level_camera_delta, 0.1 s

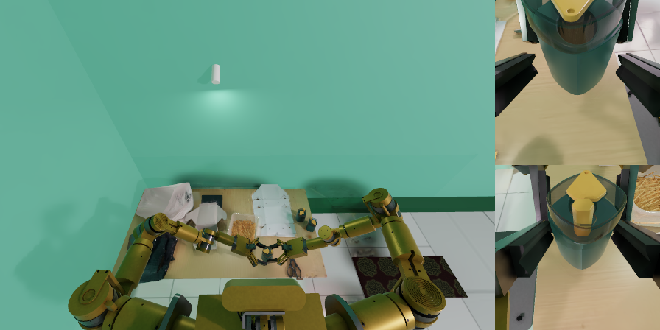R 119 1218 478, -76 64 6, 7 -1 100, 62. L 106 1243 480, 77 64 -6, -8 0 -100, 79. Camera 1333, 0 72 69, 100 0 0

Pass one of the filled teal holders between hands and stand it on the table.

R500500500500500500459 L505504497500500501460
